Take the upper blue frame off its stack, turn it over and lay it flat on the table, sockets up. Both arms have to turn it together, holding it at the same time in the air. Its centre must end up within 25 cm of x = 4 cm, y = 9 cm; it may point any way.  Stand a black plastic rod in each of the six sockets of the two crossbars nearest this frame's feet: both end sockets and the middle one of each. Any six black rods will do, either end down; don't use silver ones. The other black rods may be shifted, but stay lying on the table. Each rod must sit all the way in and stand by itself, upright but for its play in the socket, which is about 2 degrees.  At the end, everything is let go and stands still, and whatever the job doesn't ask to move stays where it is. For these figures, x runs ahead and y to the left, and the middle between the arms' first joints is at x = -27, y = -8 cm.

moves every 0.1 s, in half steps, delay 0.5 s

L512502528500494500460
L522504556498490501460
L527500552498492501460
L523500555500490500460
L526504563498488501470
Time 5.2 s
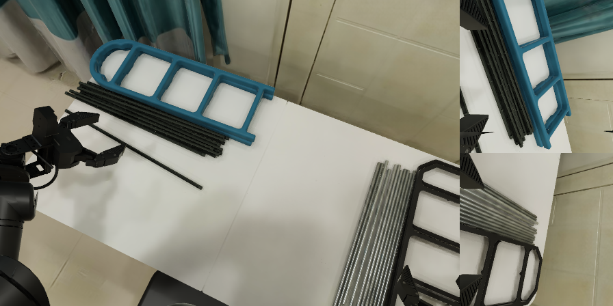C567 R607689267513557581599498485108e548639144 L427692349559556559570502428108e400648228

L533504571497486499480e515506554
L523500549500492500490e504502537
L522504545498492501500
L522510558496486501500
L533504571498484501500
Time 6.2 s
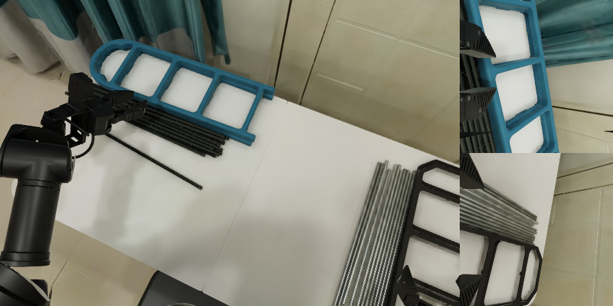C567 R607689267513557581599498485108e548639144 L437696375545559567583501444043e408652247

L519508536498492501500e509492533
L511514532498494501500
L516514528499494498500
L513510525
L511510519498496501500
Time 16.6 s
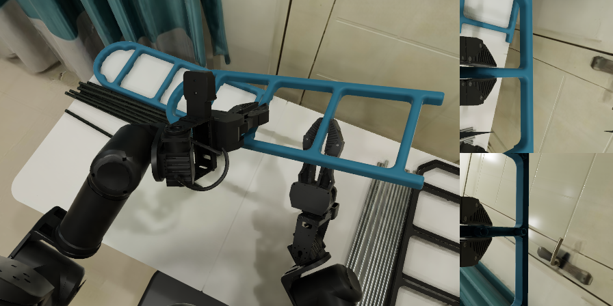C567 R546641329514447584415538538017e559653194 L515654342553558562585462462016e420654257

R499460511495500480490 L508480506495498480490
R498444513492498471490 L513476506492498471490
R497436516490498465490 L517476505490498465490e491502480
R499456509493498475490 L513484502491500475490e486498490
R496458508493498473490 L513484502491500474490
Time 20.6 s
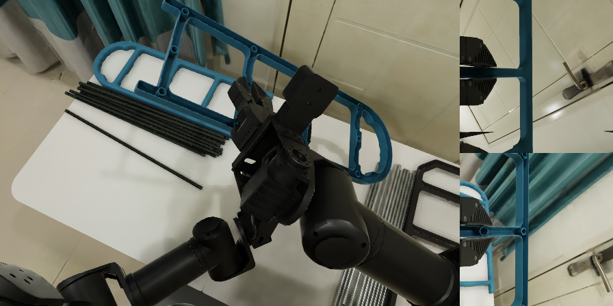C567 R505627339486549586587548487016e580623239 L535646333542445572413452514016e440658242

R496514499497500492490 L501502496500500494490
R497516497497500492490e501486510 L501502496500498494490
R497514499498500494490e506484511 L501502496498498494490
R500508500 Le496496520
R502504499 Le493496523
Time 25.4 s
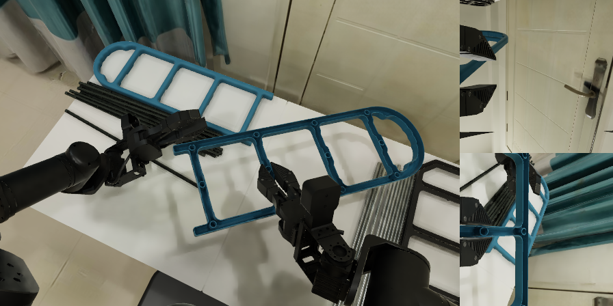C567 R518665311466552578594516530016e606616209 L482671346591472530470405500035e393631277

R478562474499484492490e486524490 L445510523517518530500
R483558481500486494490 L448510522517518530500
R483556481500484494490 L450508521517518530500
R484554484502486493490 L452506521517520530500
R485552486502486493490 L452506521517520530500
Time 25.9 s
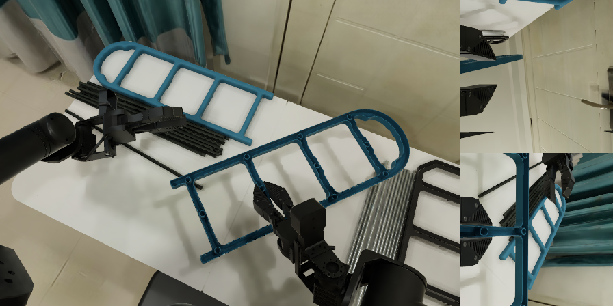C567 R516677305461553575591509542016e606618205 L471674348599490514492401491035e391624282

R485550486499490496490 L456504519516520528500
R488548489499494498490 L459506516514520529500
R487544492e480526492 L464506517514520529500
R489544491e480528490 L465506516516520528500
R492538494 L469506513516522528500
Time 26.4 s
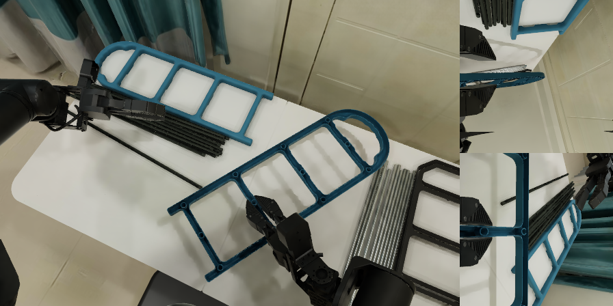C567 R512692300454555569584501555016e603623204 L457677352598520494518405473035e393616291

R492536496 L468504511514522529500
R492532496 L472504512514522529500
R492532494 L474504511514522529500
R492528496 L475504509514524529500
R492526496 L475502509514524529500
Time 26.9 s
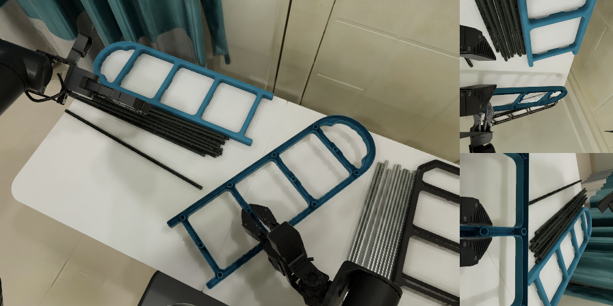C567 R510704298452556567581499558016e599628204 L447679356586547480535418455035e397609297

R494522496 L477502508514524529500
R495518498 L481502507511520526500e501492502
R495512498 L489502504508514516500e500498500
R493508498 L496502501507514514500
R493510498 L487508500509518525500
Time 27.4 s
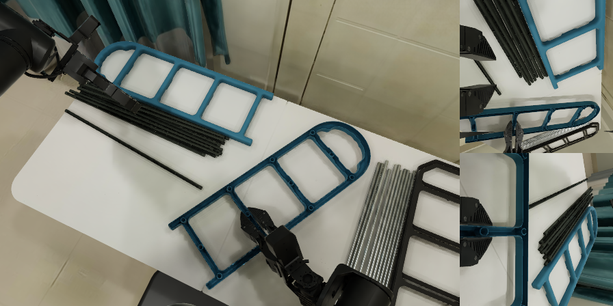C567 R509711298452556568582499558016e596631204 L440681358567569473543434439035e398604300

R493508498 L491502503508514518500
R495508498 L491502503508516518500
R495506498 L482504504512520528500
R495504498 L492502503512524530500
R493502498 L496502501512524530500
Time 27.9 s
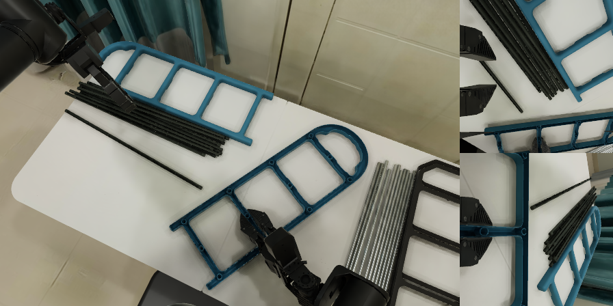C567 R509715298452556568582500558016e594633204 L435682359544585470543451424035e398601301

R493500498 L497502499506514517500
R493500498 L504500499501506504500
R495500498 L497502499
R495500498
R495500498 L496502499
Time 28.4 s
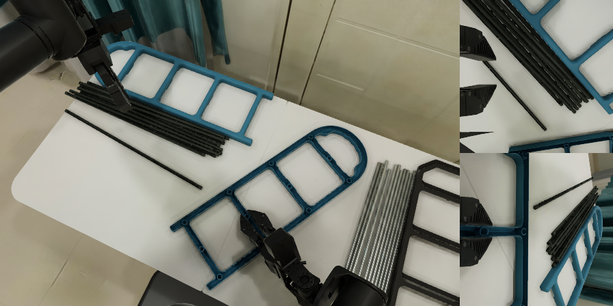C567 R509717298453557567582500558016e593634204 L432682360522594473538466414035e399598302

R496500499 L496502499
R496500499 L496502499
R496500499
R495500498
R497500497
R497500499
R497502499
R497506499
R497508499
R499512496
R500500500
R500500500500500500490
hold
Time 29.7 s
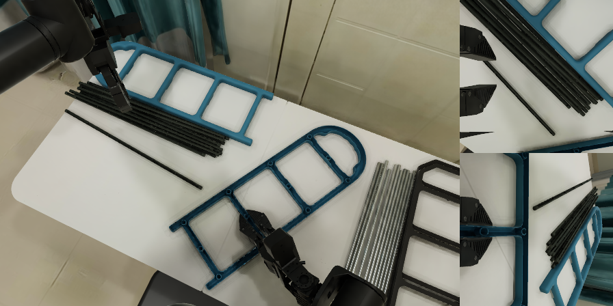C567 R509717298452556568581500558016e593634205 L432682360513596475535471411035e399597302

hold
hold
L501502504e503502501
L505504509504506501500e504506501
L515508514508516499500e506512500
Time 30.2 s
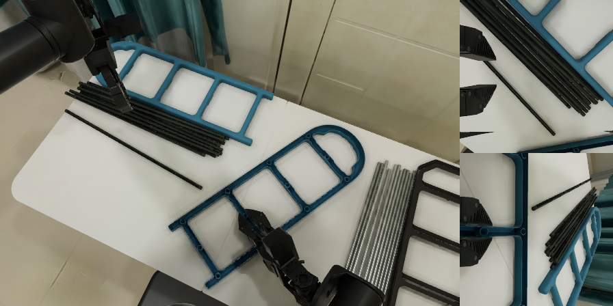C567 R508717299452556568581500558016e593634205 L432682360513596475535471411035e399598302

L526512519513522500500e508520499
L531516523515526499500e512528498
L534518526516532499500e512532498
L535522528519534500500e513538494
L533524527520536502500e511542490
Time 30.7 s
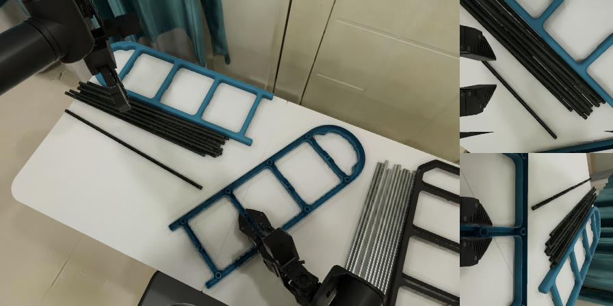C567 R508717299452555568581500558016e592634205 L431683361512596476535473410035e399598302

L529526524520538502500e510548486
L520528521520536502500e506550481
L508530518520534504500e502552476
L496532514520532508500e501552472
L482536508517530511500e499554466
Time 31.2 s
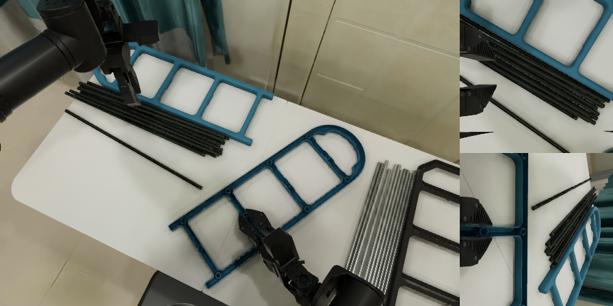C567 R508717299452555568581500558016e592634205 L437688369505599490508490401035e401606301

L466538501515526514500e498552463
L449540492512522515500e492550458
L434540487508520518500e489546455
L421540481507516519500e489542455
L412538473503512520500e486538454
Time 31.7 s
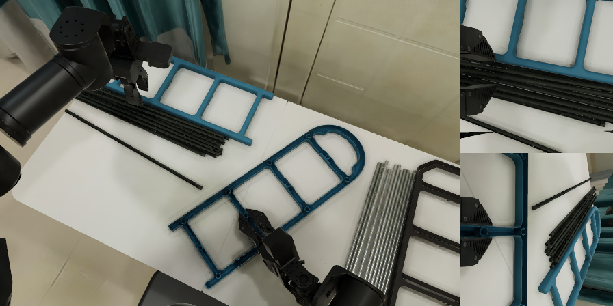C567 R508717299452555568581500558016e592634205 L437695376497600509476508403035e402618295

L409536468501510521500e486532454
L412530465498508520500e487528458
L418526465498504518500e489522462
L431520467497502516500e489516468
L450514473498502511500e491512475
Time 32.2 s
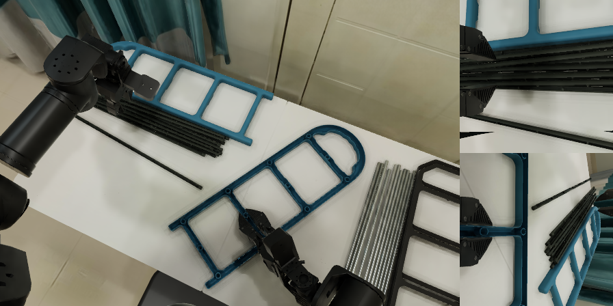C567 R508717299452555568581500558016e592634205 L422704374483597520458511410035e400629286

L473508482498502505500e497508484
L491504493e500504494
hold
hold
hold
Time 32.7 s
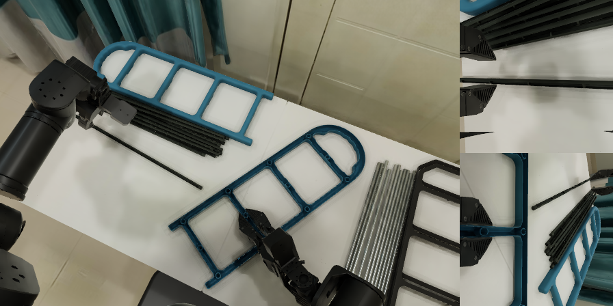C567 R508717299452555568581500558016e592634205 L399711367467592521451502413035e397635277

hold
hold
hold
hold
L501504502500500500485
L501510502500500500485
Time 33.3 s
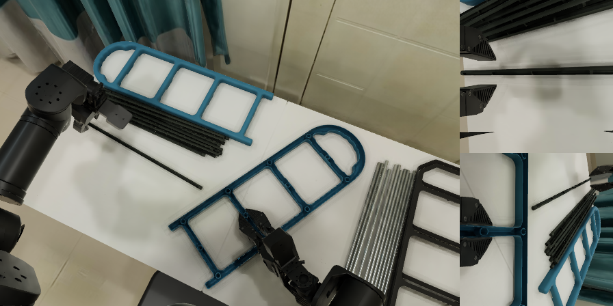C567 R508717299452555568581500558016e592634205 L396712365465591520450500413035e397636275

L503512501500500500488
L503514501500500500495
L503514501
L503512501
L503512501
L501514504
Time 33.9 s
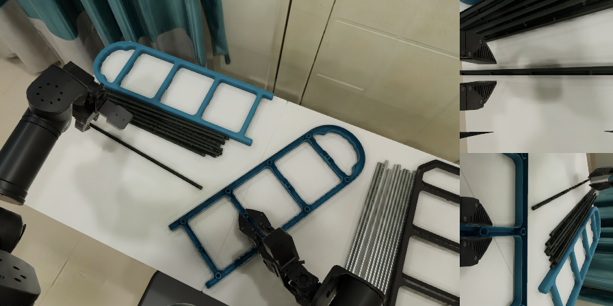C567 R508717299452555568581500558016e592634205 L396713365465591520450500413023e397636275

L503512501
L503510501
L503508501
L501508502
L501508502
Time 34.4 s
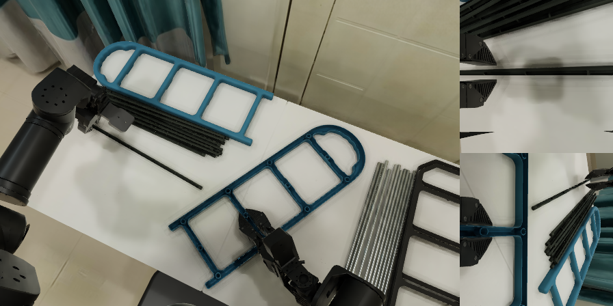C567 R508717299452555568581500558016e592634205 L396716365465591520450500413021e398636275

L503508501
L503508501
L502510499
L500500500
L500500500
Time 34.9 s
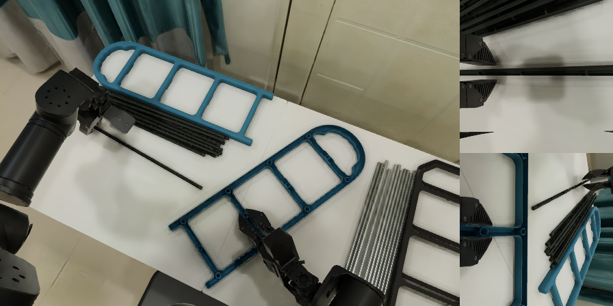C567 R508717299452555568581500558016e592634205 L396719365465591520450500413021e399637276

hold
hold
hold
L500500500500500500480
L500500500500500500480
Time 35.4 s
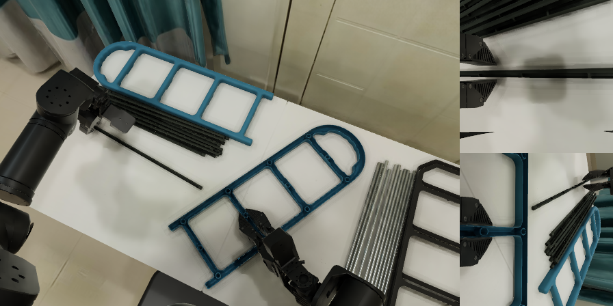C567 R508717299452555568581500558016e592634205 L396719365465591520450500413021e400637276

L500500500500500500487
L500500500500500500492
L500502500500500500492
L500502500500500500492
R500500500500500500520 L509476495499500496492
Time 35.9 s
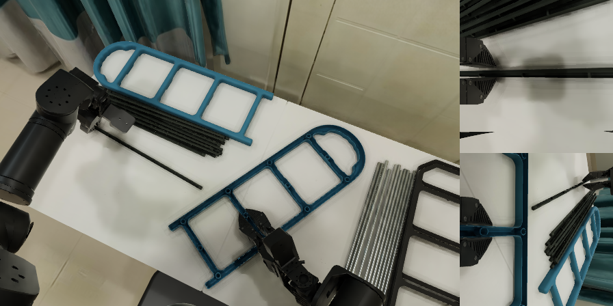C567 R508717299452555568581500558016e592634205 L396719365465591520450500413014e400637276

R500500500500500500520 L518450490497498492492
R503492497500500500518 L531440485497498486492
R504482494500500500508 L543446479495496480492
R507474495 L548452473493496481492
R505480502 L529470486498498488492
R511470490499500498500 L534476482499496485492
R517454477496500495500 L547470471495494480492
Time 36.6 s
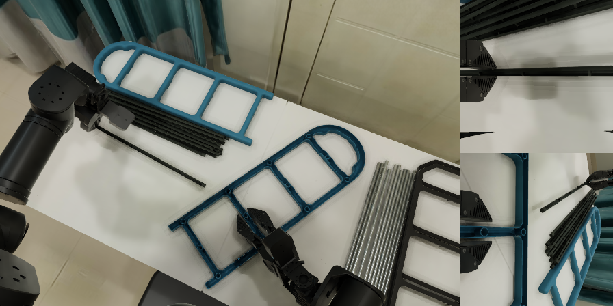C567 R508717298452556568581500558030e593634205 L399713363469593518451500413009e398636275

R520442472494500496500 L557462470494492477492e486498484
R510458486 L533476484497496486492e480490492
R510472475497502497500 L528478482498496488492
R513478457494502494500 L546474469497492480492
R512478449491500493500 L553468469498492475492
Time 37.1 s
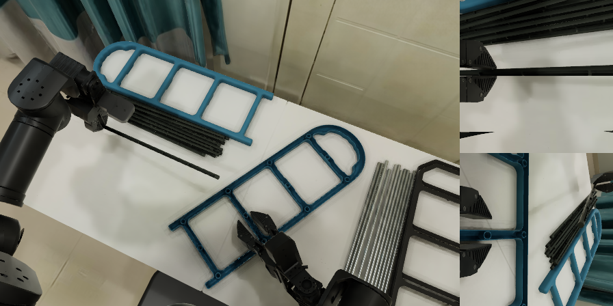C567 R510713294452558566581500558035e596631202 L409704357483598512455503411009e396637272

R513482451491500493500 L553468469498492475492e478494478
R512486449491500493500e515484469 L554466466497492473492e471488476
R511490454492500494500e511488471 L544470468497494480492
R508490457492500494500 L545474465497494478492
R510494456492500494500 L552470461495496474492e484498472
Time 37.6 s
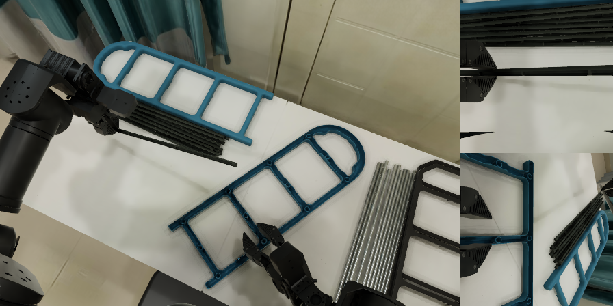C567 R512707286455563563582500558035e602625199 L420698352497600509460507409010e395638269

R507494459494500494500 L547472465496496476492e474490475
R507498459492502494500 L541474465497498478492
R505496458492500496500 L549474458495498474492
R507496464494500496500 L544476463494498477492e485496476
R508498468494500496500 L544476463491500475492e477486483
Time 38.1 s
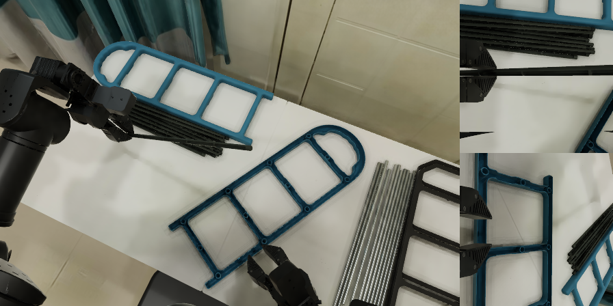C567 R515705271460572556581500558035e606621192 L435689342522597505469512406010e392639262

R504498469494500496500 L545478459491504475492
R505498473494500496500 L540482463493504479492
R503498478 L543480464490504478492e490494491
R504498482497502497500 L549478460487506475492e485488494
R504498486 L535488467490506482492
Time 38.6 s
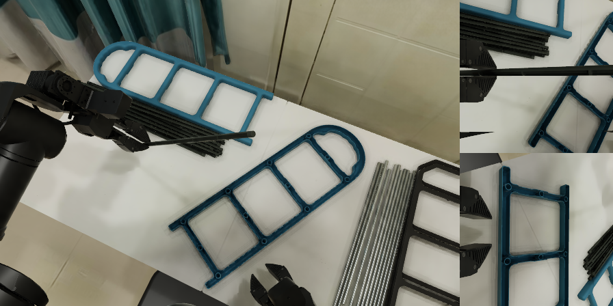C567 R517705261464578551581500558035e608618189 L448682333544590501474514405010e389639256

R499496496 L541490465487506481492
R499496504 L552484461485508474492e504504499
R500496506 L539488472489506481492e493494505
R500496506 L535494473488504483492
R500496506 L550490461483506476492
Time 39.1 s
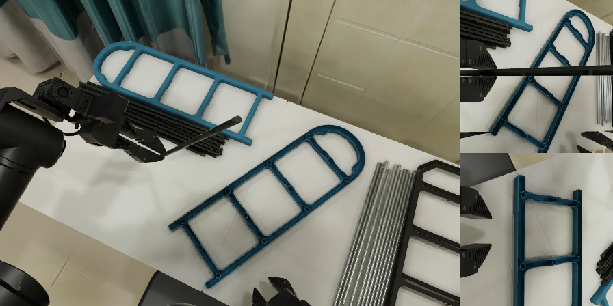C567 R518706254467582547581500558035e608617188 L460677323562578491472510405010e387638254

R500496506 L541492471487504481492
R499496504 L540492474489502481492e506506498
R499496504 L551490465486502473492e510510492
R499496504 L538500470489502481492
R499496503 L540502469492500490492
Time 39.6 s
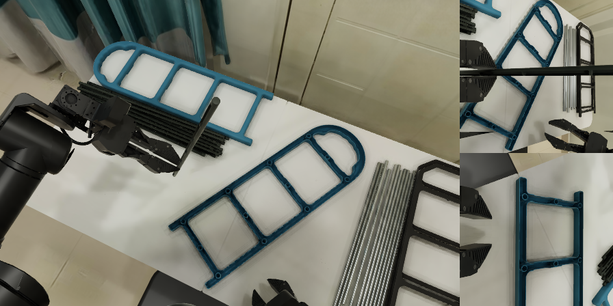C567 R518706253467582547581500558035e608617187 L471674314575563478469505405010e388639253

L551498465495500491492
L557496457497500491492
L558498459
L560496458
L563496455
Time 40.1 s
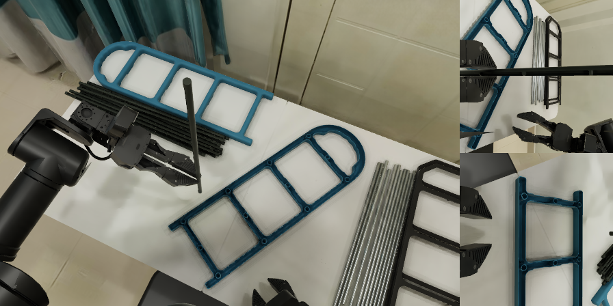C567 R518706253467582547581500558035e608617187 L482672307584545471467501406010e392643251

L542496469
L542496469
L553498465
L561496456
L561496458
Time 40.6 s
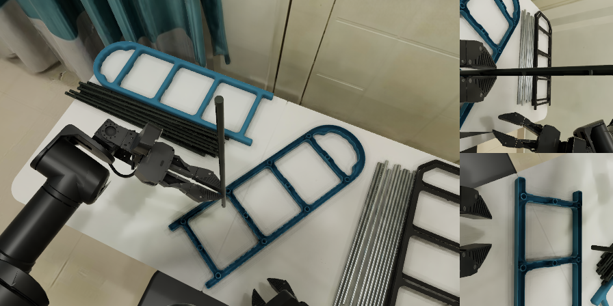C567 R518706254467582547581500558035e608617187 L496671298586541471468500405010e396646246

L560498460
L543496470
L536502477
L536508481
L528504482
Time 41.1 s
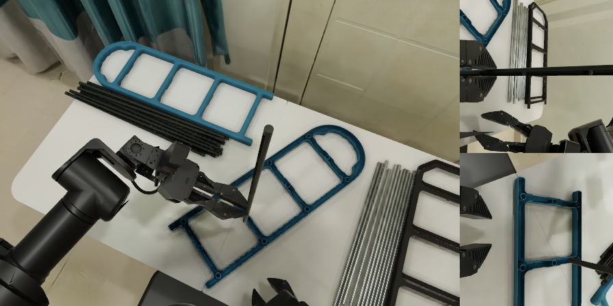C567 R518705254467581547581500558035e608617187 L509671289586541471468500405010e399648244

L513510494
L508518499
L504522501
L502518499
L501516502
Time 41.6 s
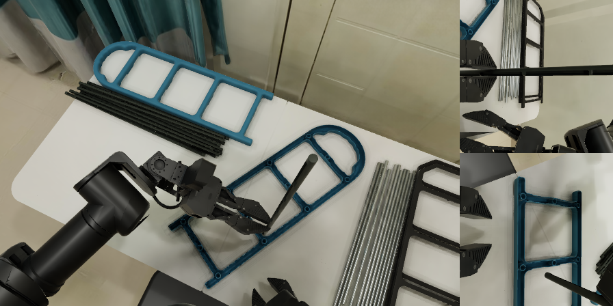C567 R518705254467581547581500558035e608617187 L519673282586541470467500405010e404651242

L503516501
L501514502
L501512502
L501512502
L503508501
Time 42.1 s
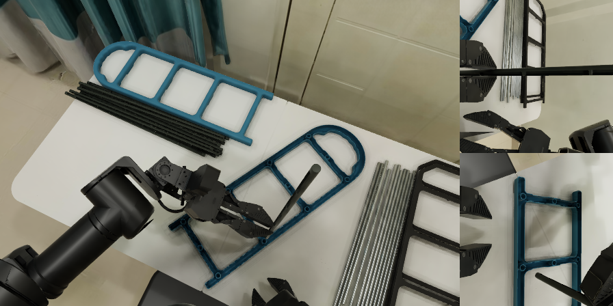C567 R518705254467581547581500558035e608617187 L520676281586541470467500406010e405651242

hold
hold
hold
hold
hold
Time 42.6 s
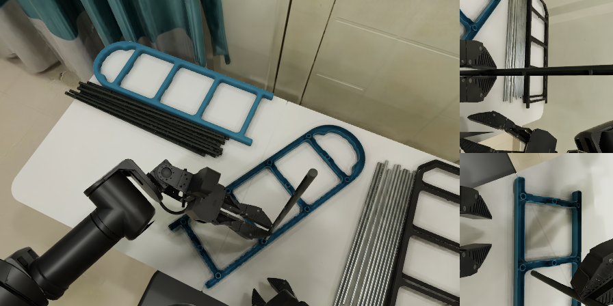C567 R518705254467581547581500558035e608617187 L520680281586541470467500406010e405651242

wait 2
L497506499
L497510497
L497514497
L498514494
L497516492
L497514492
L498516494
L499516496
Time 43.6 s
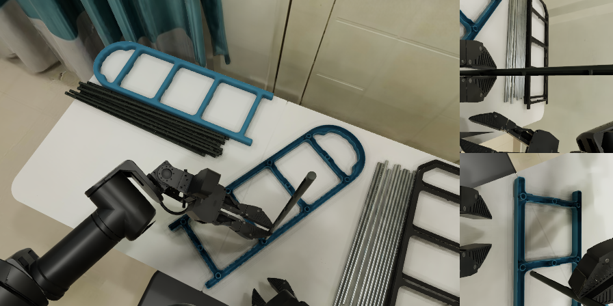C567 R518705254467581547581500558035e608617187 L520681281586541471468501405010e405652241

L499514496
L499514498
L499514498
L499512498
L500510500
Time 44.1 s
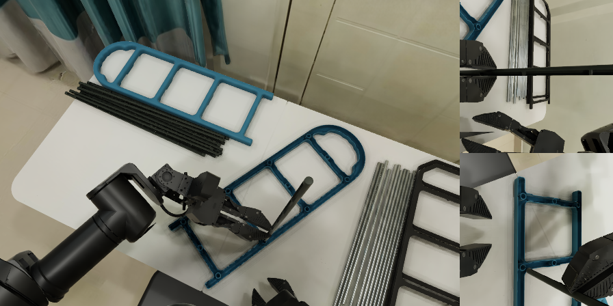C567 R518705254467581547581500558035e608617187 L520684281586541471468501405010e405652241

L500510500
L500510500
L499508498
L499508498
L499510498
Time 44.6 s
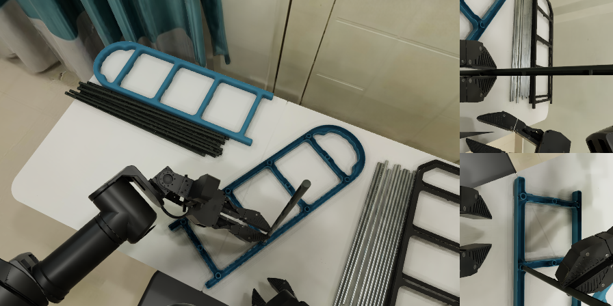C567 R518705254467581547581500558035e608617187 L520687281586541471468501405010e406652241

L499514498
L500516500
L500516500
L499518498
L497520499
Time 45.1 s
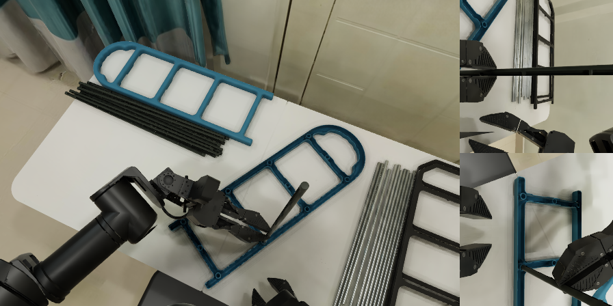C567 R518705254467581547581500558035e608617187 L520689281586541471468501405010e406652241

L500500500500500500492
L500500500
hold
hold
L500506500
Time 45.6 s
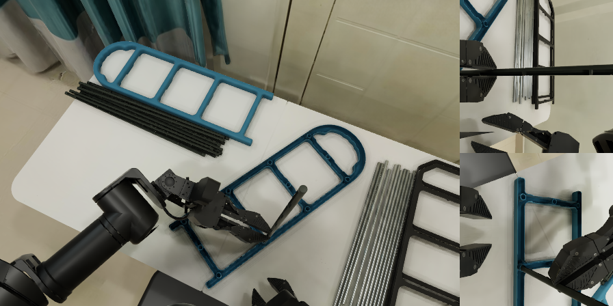C567 R518705254467581547581500558035e608617187 L520691281587540471467501406009e407652241

L500512500
L500512500
L497516499
L497518499
L497516499
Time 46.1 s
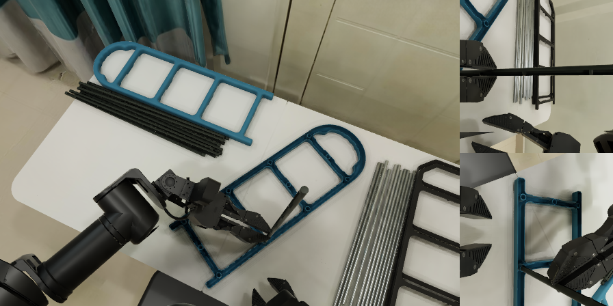C567 R518705254467581547581500558035e608617187 L521691281587540471467501406009e407652241

L497514499
L496512499
L496510499
L496508499
L497508499
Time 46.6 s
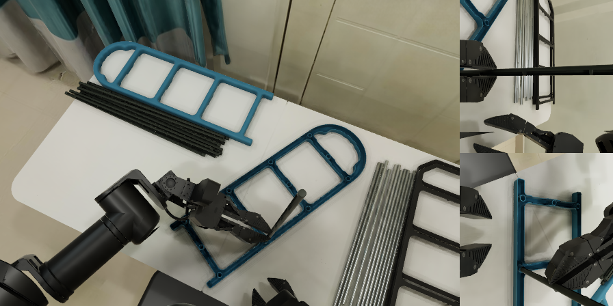C567 R518705254467581547581500558035e608617187 L521693281587539471467502406009e408653241

L497508499
L497508499
L497508499
L496506499
L497506499
L497504499
L497504499
L497504499
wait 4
L496500499500500500514
L494500500500500500509
L475500509500500500507
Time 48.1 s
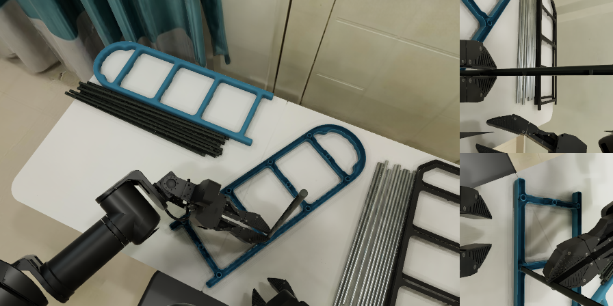C567 R518705254467581547581500558035e608617187 L521694281587540471467502405010e408653241

L460498518
L445500532
L439498538
L437498543
L440500546
L443500549
L444496553
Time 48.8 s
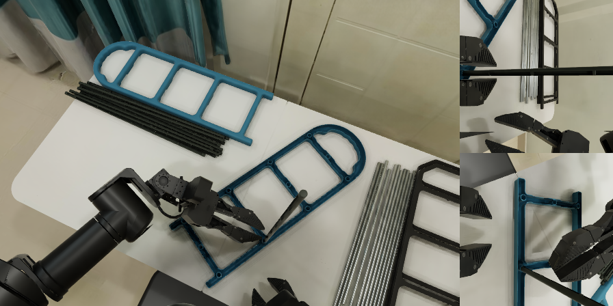C567 R518705254467581547581500558035e608617187 L515694283587540470467501406017e405652242

L461496539
L461496541505500507500
L454496545508500512500
L446494559512500515500
L468494535507500508500
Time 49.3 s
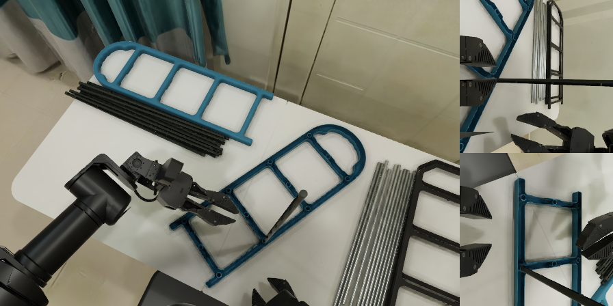C567 R518705254467581547581500558035e608617187 L500695293587540470467501406017e401649246

L468494536510502509500
L458498544512504517500
L450494558516502522500
L451492555519504519500
L451494553521506518500
